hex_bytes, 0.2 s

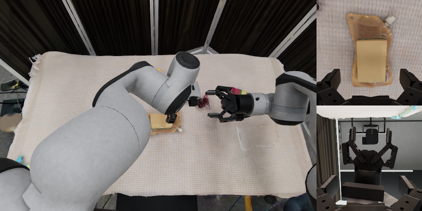R 203 648 280, -100 0 1, -1 0 -100, 85. L 45 724 278, -12 99 -7, 9 -6 -99, 85. Camera 867, 1 92 39, 100 -1 0

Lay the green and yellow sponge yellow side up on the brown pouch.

8008008008008008000007FB8047B7800800800000
